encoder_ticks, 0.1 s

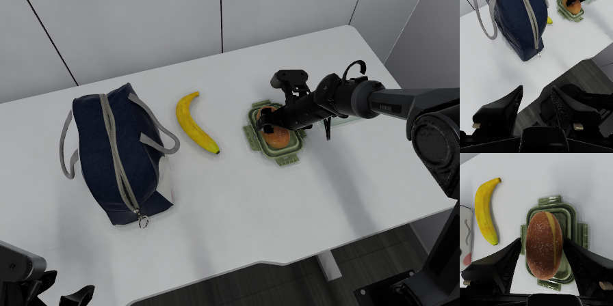R joints 2 110 -62 41 25 -32, 432 -240 43, 46 27 -85, 3 -96 -29, 75. L joints -38 44 -35 1 50 -3, 163 192 185, 45 -34 -83, -60 -80 0, 54. Camera 30 -6 671, 49 -15 -86, -29 -96 0
2073,3303,1340,2515,2329,1686,75,1614,2549,1651,2058,2618,2013,54

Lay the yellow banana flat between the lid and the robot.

2087,3260,1289,2370,2411,1845,69,1619,2554,1651,2054,2633,2019,55
